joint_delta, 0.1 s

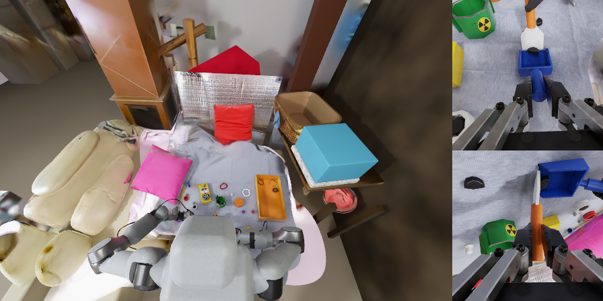R joints -24 54 -64 114 -94 -7 -59, 379 35 73, 64 34 -69, -19 94 29, 14. L joints 47 -32 20 -88 -24 -5 46, 359 145 41, 13 -75 -65, -99 -17 -1, 15. Camera -60 -49 1330, 65 2 -76, 5 -100 2

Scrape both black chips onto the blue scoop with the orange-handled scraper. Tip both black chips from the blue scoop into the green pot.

R499526500493498500480486 L500500501501501502500485
